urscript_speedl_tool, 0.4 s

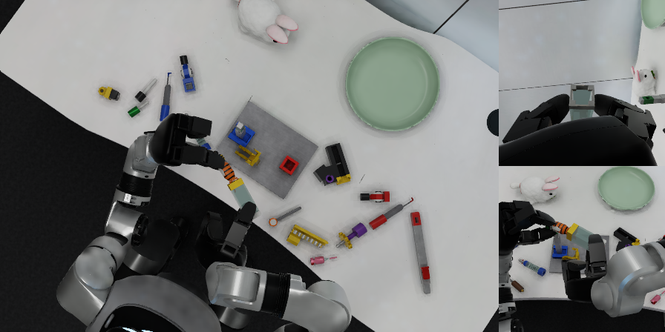R -4 1111 13, 39 1 92, -9 100 3, 23, tips -10 59 134, -11 91 131, -47 33 64. L -50 1108 88, 96 9 -27, 8 -100 -4, 18, tips 4 69 123, 6 93 129, 44 39 55. Camera 1392, 0 100 7, 100 0 0

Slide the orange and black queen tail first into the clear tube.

speedl(in_tool([0.002, -0.002, 0.001, 0.01, 0.00, 0.00]), a=5) # right
rq_move(255) # right
set_thumb([0.000, 0.000, 0.000]) # right
set_index([0.000, 0.000, 0.000]) # right
set_middle([0.000, 0.000, 0.000]) # right
speedl(in_tool([-0.001, 0.001, 0.001, 0.00, 0.00, 0.00]), a=5) # left
rq_move(255) # left
set_thumb([0.000, 0.000, 0.000]) # left
set_index([0.000, 0.000, 0.000]) # left
set_middle([0.000, 0.000, 0.000]) # left
